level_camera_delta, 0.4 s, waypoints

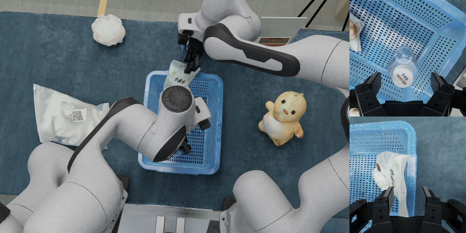R 47 1124 518, -29 93 -23, 1 25 97, 40. L 10 1096 262, 1 100 -3, 42 -3 -91, 70. Camera 1288, 0 96 29, 100 0 0

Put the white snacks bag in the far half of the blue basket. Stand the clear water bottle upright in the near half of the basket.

R558433502498500502501 L463439523504501501499
